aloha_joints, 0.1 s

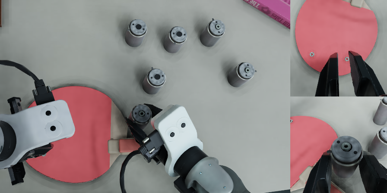R joints -5 -57 17 -28 51 25 2, 287 -114 50, 72 53 -45, 59 -81 -1, 31. L joints -77 54 -62 -21 -72 63 -11, 250 23 66, 12 -48 -87, -97 -26 0, 13. Camera 147 -3 733, 24 -17 -96, -6 -98 16
[-1.351, 0.944, -1.083, -0.372, -1.263, 1.101, -0.199, 0.16, -0.094, -0.987, 0.291, -0.485, 0.883, 0.432, 0.042, 0.39]

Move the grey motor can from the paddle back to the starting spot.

[-1.296, 0.992, -1.102, -0.422, -1.222, 1.055, -0.206, 0.16, -0.016, -1.000, 0.177, -0.485, 0.938, 0.391, -0.021, 0.35]
